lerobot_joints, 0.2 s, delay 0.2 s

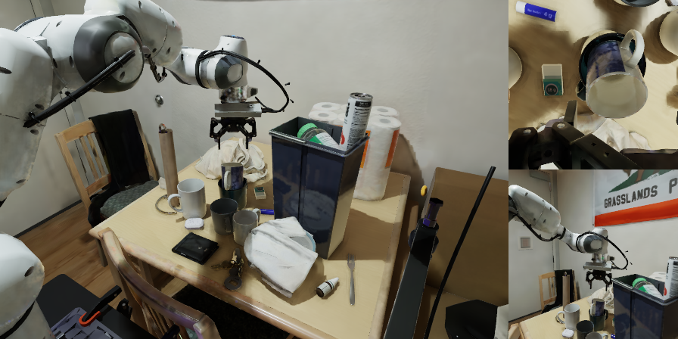R joints 5 35 -2 -81 4 116 -36, 714 56 226, 0 4 -100, -60 80 3, 87. Camera -48 -471 664, 75 44 -49, 50 -86 0
{"j1.pos": 5.3, "j2.pos": 34.9, "j3.pos": -2.0, "j4.pos": -81.2, "j5.pos": 3.7, "j6.pos": 115.8, "j7.pos": -35.8, "grip.pos": 99}

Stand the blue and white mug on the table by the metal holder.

{"j1.pos": 4.4, "j2.pos": 38.5, "j3.pos": -0.7, "j4.pos": -76.8, "j5.pos": 4.1, "j6.pos": 113.0, "j7.pos": -40.9, "grip.pos": 100}
